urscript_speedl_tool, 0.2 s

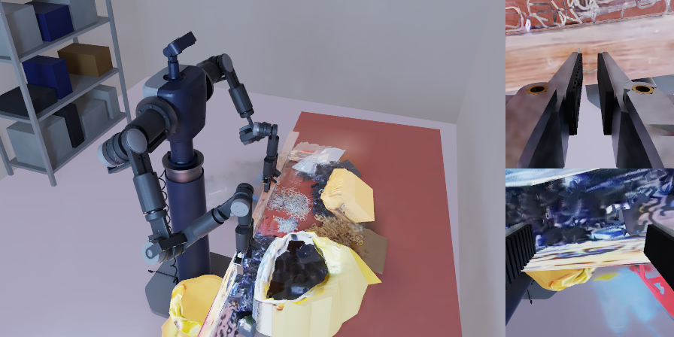R -30 1193 1131, -2 100 1, -35 0 -94, 74. L 68 1283 1708, -8 99 9, -42 5 -91, 11. Camera 1319, 0 56 83, 100 0 0

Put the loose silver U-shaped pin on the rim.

speedl(in_tool([0.000, 0.000, 0.000, 0.00, 0.00, 0.00]), a=5) # right
rq_move(4) # right
speedl(in_tool([-0.005, 0.003, 0.008, 0.00, 0.00, 0.00]), a=5) # left
rq_move(227) # left
